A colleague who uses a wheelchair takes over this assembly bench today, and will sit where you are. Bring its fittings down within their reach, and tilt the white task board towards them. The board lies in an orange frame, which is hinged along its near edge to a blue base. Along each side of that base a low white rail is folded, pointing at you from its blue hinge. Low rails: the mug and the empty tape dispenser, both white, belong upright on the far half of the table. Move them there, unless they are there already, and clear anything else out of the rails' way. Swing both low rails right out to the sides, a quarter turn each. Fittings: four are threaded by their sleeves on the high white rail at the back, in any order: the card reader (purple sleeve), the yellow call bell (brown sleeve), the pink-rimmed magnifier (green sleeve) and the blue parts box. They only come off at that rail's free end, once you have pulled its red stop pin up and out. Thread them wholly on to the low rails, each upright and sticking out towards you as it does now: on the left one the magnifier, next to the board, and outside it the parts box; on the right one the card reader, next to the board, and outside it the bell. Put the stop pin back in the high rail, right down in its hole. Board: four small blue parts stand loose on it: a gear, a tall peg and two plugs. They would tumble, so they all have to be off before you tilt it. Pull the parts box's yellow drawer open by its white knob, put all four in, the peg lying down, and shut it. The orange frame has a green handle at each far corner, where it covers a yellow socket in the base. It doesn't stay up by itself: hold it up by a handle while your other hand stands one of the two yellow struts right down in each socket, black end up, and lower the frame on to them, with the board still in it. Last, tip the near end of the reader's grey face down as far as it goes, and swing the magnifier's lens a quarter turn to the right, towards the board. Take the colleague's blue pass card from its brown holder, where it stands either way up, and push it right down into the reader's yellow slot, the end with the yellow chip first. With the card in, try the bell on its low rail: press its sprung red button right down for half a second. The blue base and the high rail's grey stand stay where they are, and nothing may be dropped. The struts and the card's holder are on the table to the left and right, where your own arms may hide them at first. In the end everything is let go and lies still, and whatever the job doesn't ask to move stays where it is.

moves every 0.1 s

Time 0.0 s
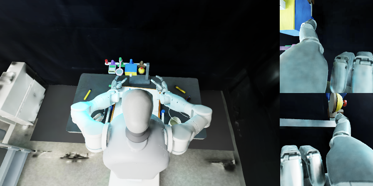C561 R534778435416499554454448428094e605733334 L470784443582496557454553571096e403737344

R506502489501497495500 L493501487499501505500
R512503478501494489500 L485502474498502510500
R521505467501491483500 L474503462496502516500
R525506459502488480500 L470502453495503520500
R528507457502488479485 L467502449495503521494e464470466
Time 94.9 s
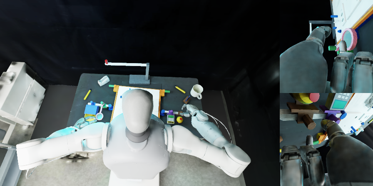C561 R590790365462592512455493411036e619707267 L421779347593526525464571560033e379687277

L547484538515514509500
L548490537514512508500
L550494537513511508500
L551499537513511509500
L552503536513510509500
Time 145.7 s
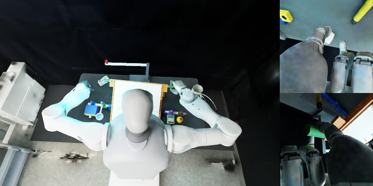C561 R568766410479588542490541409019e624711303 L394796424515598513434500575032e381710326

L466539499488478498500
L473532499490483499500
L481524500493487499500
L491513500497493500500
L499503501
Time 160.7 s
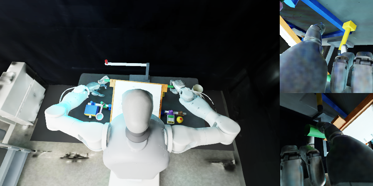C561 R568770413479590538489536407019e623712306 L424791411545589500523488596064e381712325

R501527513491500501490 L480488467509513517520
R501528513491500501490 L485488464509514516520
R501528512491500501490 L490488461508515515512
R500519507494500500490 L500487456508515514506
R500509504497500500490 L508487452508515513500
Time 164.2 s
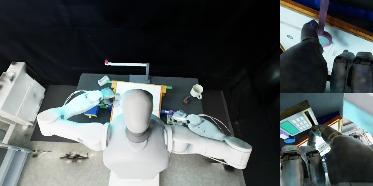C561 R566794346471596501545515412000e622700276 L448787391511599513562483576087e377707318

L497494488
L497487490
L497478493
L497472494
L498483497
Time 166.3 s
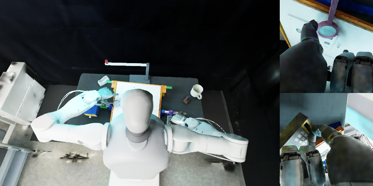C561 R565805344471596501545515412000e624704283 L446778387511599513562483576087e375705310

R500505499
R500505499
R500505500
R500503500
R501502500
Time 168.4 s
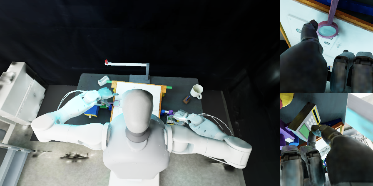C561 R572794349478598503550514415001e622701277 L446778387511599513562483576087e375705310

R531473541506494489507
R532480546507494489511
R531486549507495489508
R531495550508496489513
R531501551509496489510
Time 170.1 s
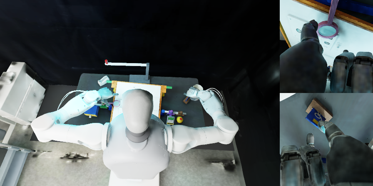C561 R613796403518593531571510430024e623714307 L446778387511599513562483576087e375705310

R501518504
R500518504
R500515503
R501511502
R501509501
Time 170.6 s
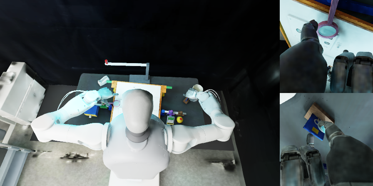C561 R613803404518593531571510430024e622717311 L446778387511599513562483576087e375705310

R500505501500500500475e499496506
R500501500500500500475e499495504
R500498502
hold
hold
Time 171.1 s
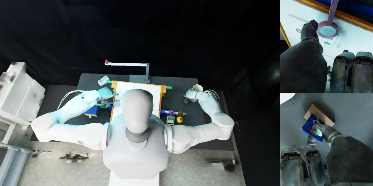C561 R613804404518593531571510430002e621716312 L446778387511599513562483576088e375705310

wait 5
R500495500
R500491500
R501489500
R501489500
R500483500
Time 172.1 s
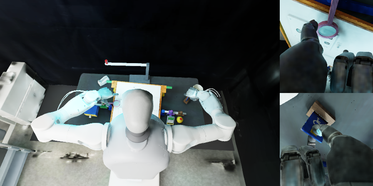C561 R613799404518593531571510430002e622714311 L446778387511599513562483576088e375705310

R500476499
R501485500
R501496500e500494501
Re500495502
hold
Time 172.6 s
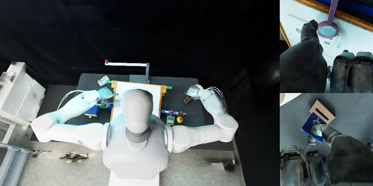C561 R613794404518593531571510430002e623712309 L446778387511599513562483576088e375705310

hold
hold
hold
hold
hold
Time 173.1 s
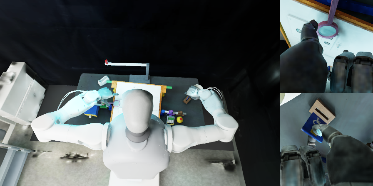C561 R613794404518593531571510430002e623712309 L446778387511599513562483576088e375705310

R489496498499502506500 L503497501497500495500
R478492497499503512500 L506494502494499490500
R469487495500505519500 L510491504491497484500
R461484494500506524500 L513490505489496480500
R460483494499507524500 L513489506488495480500
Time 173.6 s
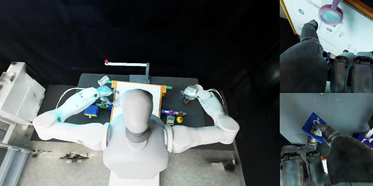C561 R597788403490595531558531425002e623712306 L451774388536593497554482582088e376705313

R459483493498507524500 L513489505488494480500
R460484493498507524500 L513489505488493480491
R460484494497507524500 L513489505488493480491
R461485495496507525500 L513489505489493479485
R462485496496507525500 L513490505489492479490
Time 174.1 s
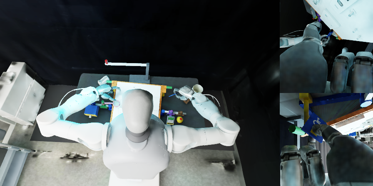C561 R575779401452582532528549417002e624712304 L458767391569571485535486593072e377707318

R462486497495506524500 L512491505489492480485
R462486497494505524500 L512490505489492480490
R463486497493504524500 L511490504489491480486
R464486498492504524500 L511491504489491480491
R464487499491504524500 L511491505488491480486
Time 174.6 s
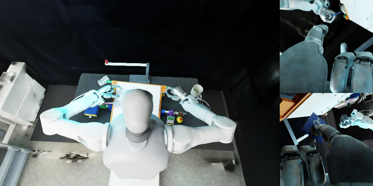C561 R555771401422555530498545411002e622716309 L464761393592536486516498599045e379711321

R464487499491503524500 L511490505488491481490
R465487499490503523500 L512490504488491481486
R465487500489503523500 L512491505488491481492
R465487500488502523500 L511491505487490482500
R465488500487501522500 L511490504486490482500e501513497
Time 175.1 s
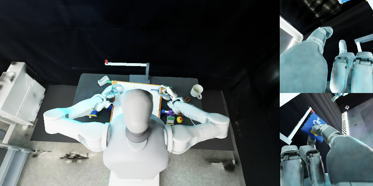C561 R536764401406522528477521405001e619722316 L470755396600500499501521598027e380715323

R465488500486501521500 L511490504485490483500e501513496
R465487499485501521500 L511492504484490484500
R465487500484500520500 L511491505484490485500
R465488500483500519500e488523506 L511490505483490485500
R464488499482500519500e487525504 L511490505482490486500
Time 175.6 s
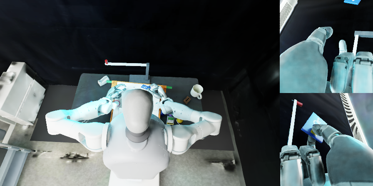C561 R518757402404492527474484405001e613731323 L476750399594475523493552585027e381719322

R465488499481499518500 L512491505482490487500
R465487499481498517500 L510492503486492490500e502511498
R465487499480498516500 L507494502489494493500e502511496
R465487500479497515500 L503498501494497497500
R466487500479496514500e482519507
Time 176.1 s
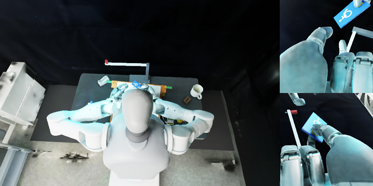C561 R499750403409472531489444418001e606739328 L480747400587470538492568572027e382723322

R473490499483496510500e485516505
R479493499486497507500
R489496500493499504500
R497498500 Le500504497
Le500504497
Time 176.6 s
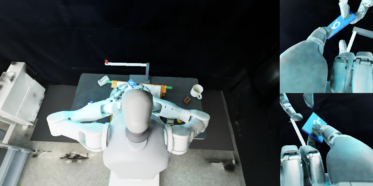C561 R492747403411468532498432427001e601744330 L480746401588470538492568573027e382723322

hold
hold
hold
hold
hold
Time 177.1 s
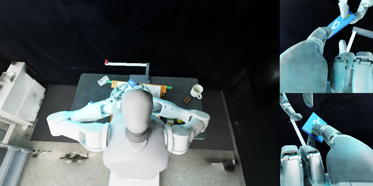C561 R492747403411468532498432427001e601744330 L480747400588470538492568572027e382724322

hold
L507499502
L515498505501500500500
L515497506
L512496505
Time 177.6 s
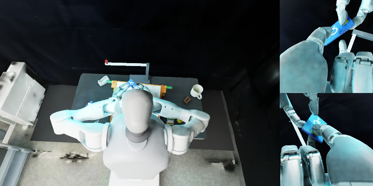C561 R492747403411468532498432427001e601744330 L485746402588470538492568573027e384726325

L509497504
L507498503e504510500
L503499502500500500473e502508498
L501501501500500500473
L500500500
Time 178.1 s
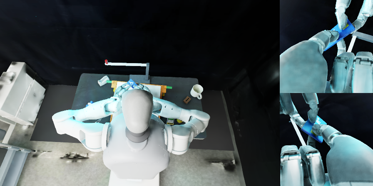C561 R492747403411468532498432427001e601744330 L487745403588470538492568573002e386729326

hold
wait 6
R500500500500500500526
R500500500500500500526
R500500500500500500517
hold
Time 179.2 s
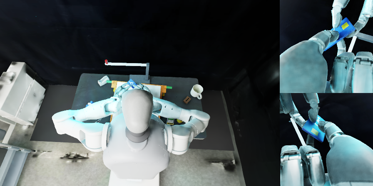C561 R492747403411468533498432427023e602743330 L487745403588470537492567573002e386729326

hold
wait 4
R512504496
R524509492
R524511492493499502500
R519511491487498504500
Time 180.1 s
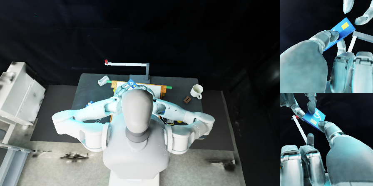C561 R500750400411468533501427432023e607741324 L487745403588470538492567573002e386729326

R513509492482496505500
R508509493478496507500
R505508493477496508500 Le501506495
R505508493477496508500 Le501507494
R505508493477496508500 L500502500505502504500
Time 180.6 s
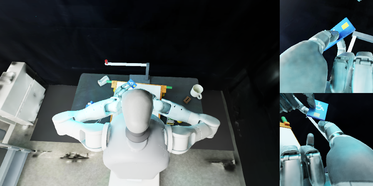C561 R504755396414469540518407467023e612737319 L487745403588470537491566574002e386730325

R503509492477496508500 L500502499510503508500
R501508492477496508500 L500503498514504512500
R500507493477495508500 L501504498518506515500
R499507494477495508500 L500504498520506515500
R497506494477496508500 L500504498519506515500
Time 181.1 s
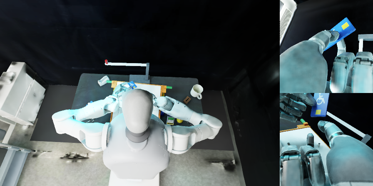C561 R504758392415473545535407511023e613736318 L488747401596483520487537592002e385728326

R494504494477496508500 L501505498519506516500
R492502495477496509500 L501505498520506516500e501503499
R491500496478496509500 L501505498519506515500e501504498
R490499497478496509500 L501506498519505515500
R492497498482497507500 L501504498520505516500
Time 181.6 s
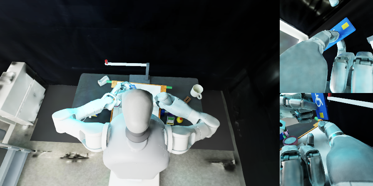C561 R499759390416477549548427549023e611738321 L488750400600505506494497600002e386727328

R494497499487497505500 L501505499519505516500
R497498499493498503500 L500505499519505516500
L500505499519506515500
Re502494503 L500505499520505515500
Re502493504 L501505499520505516500
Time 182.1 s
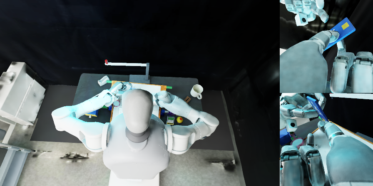C561 R498758389416478549550434556023e610738323 L489753398595531502511461591002e386724330

L501504499519505516500
L500504499519505515500
L500505500520505515500e500500500
L501505500520505515500
L501505499519505515500
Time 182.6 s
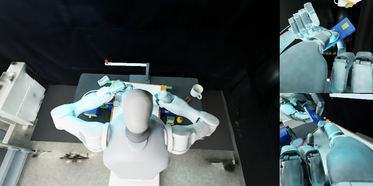C561 R498758389416478549550434556024e610737323 L489756397583555508535436569002e386722331

L501504500519505515500
L500503501516503512500
L500501501513502509500
L500500501507501504500
Re501495503
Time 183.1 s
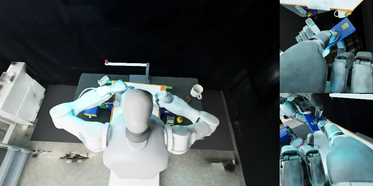C561 R498758389416478550550434556024e610737323 L489758396575564516549430551002e386720332

Re501495503
hold
hold
hold
hold
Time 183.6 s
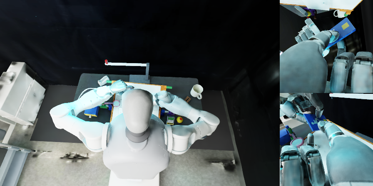C561 R498758389416478549550434556024e611736324 L489758397575564517549429552002e386720332

hold
hold
R493499503502502501500
R485498505504504502500
R485497505502503501500
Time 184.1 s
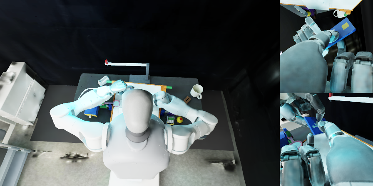C561 R494757391418476552553433552024e609738325 L489758397575564517549429551002e386720332

R488497505
R491497505
R493498504
R496499502501500500475
R499500501500500500475
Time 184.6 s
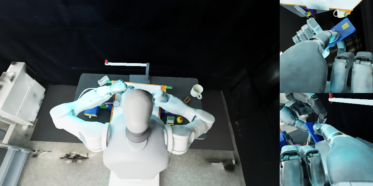C561 R491756393418475552553433551004e606740328 L489757397575564517549429551002e386720332

R500500500
hold
hold
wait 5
L500500500500500500526
L500500500500500500526
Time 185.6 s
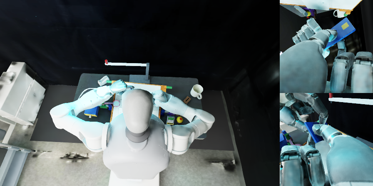C561 R491757393418476552553433552002e606740328 L489758397575564517548429551015e385720332

L500500500500500500517
hold
hold
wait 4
L491492497
L481485495499499501500
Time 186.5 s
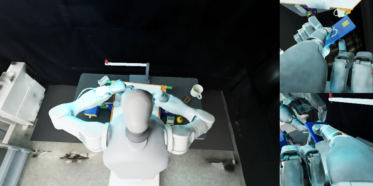C561 R491757393418476552553433552002e606740327 L486755396575564517548430552023e384718330

L474485497496495504500
L472488498493491506500
R511506490499500498500 L472493502490487509500
R523512480497500496500 L473498504488485511500
R538521473495499494500 L474499504488484511500
